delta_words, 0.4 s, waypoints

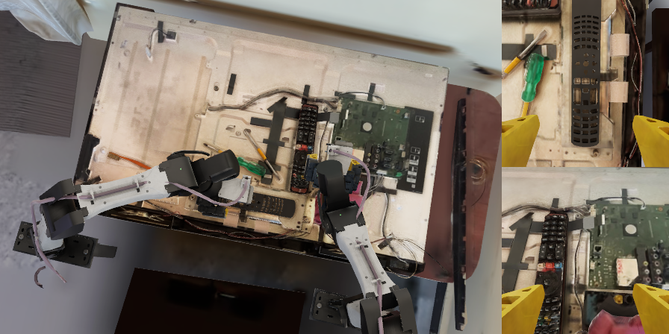R 206 1347 264, 10 69 71, 99 -1 -14, 79. L -59 1352 184, 39 92 -7, -18 0 -98, 84. Camera 1471, 0 98 18, 100 0 0

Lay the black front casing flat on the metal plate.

R right 0 open 1 L left 3 away 1 tipnear 1 cw 1 open 1
